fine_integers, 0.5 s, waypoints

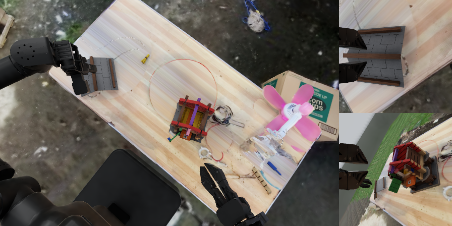R 369 -142 303, 35 83 -44, -88 13 -46, 15. L 390 485 125, 17 20 -96, -77 64 -1, 25. Camera 342 -12 985, 14 11 -98, 62 -78 0
36896,-14226,30292,-15459,13449,4041,1477,39018,48524,12514,-12287,26183,1580,2517

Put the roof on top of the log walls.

36897,-14228,30289,-15456,13448,4047,1468,39723,49506,7694,-12283,26215,1650,2558
